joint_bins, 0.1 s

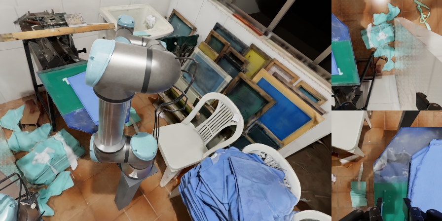R joints 60 -88 114 -116 -90 -36, 471 -371 167, 0 0 -100, -10 100 0, 37. L joints 43 -125 110 -94 -69 -45, 377 180 422, 46 3 -89, -3 100 2, 87. Camera -252 43 937, 40 -51 -76, -53 -80 26

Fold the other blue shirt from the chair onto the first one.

124 126 126 132 128 124 108 128 128 128 128 128 128 254
